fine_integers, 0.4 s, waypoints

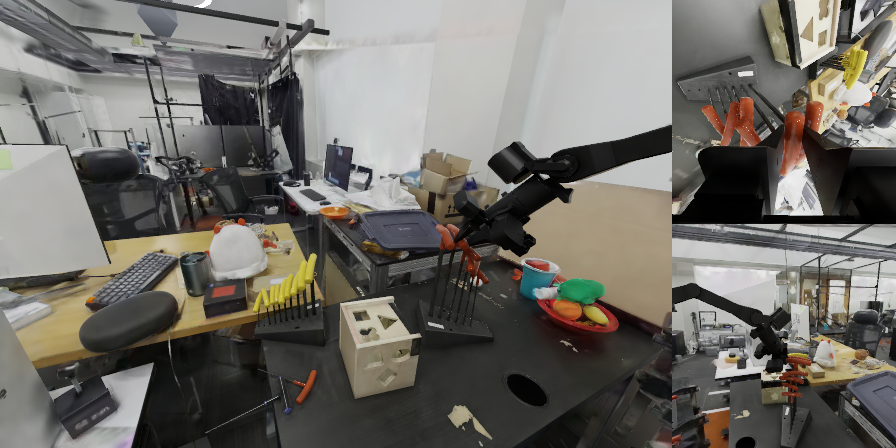R 543 -51 295, 61 15 -78, 58 59 56, 15. Camera 327 526 539, 71 -61 -35, -65 -76 1
54296,-5073,29537,10986,23118,5627,1533

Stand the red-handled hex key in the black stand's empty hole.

54335,-5113,28784,10947,23092,5568,0
